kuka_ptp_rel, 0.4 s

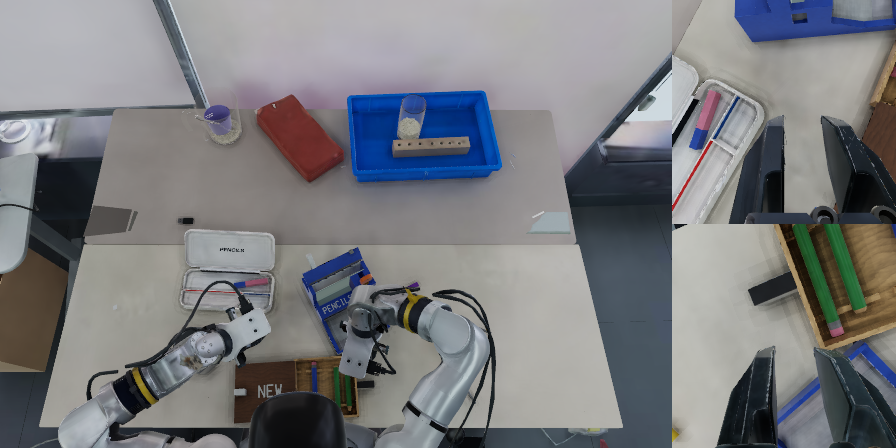R joints -107 -58 118 -8 24 -26 67, 184 -109 76, -38 2 -92, 35 93 -12, 20. L joints -69 89 -57 -42 -78 46 -10, 244 86 126, 38 -50 -78, -90 -39 -19, 20. Camera 36 -45 1039, 42 -3 -91, -7 -100 0

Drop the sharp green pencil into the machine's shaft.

R: PTP_REL {A1 -0.48, A2 14.56, A3 -2.24, A4 -4.89, A5 -3.25, A6 7.45, A7 -0.77}
R: GRIP(20.2)
L: PTP_REL {A1 26.99, A2 15.88, A3 -12.37, A4 18.48, A5 22.85, A6 -54.84, A7 -23.48}
L: GRIP(19.9)
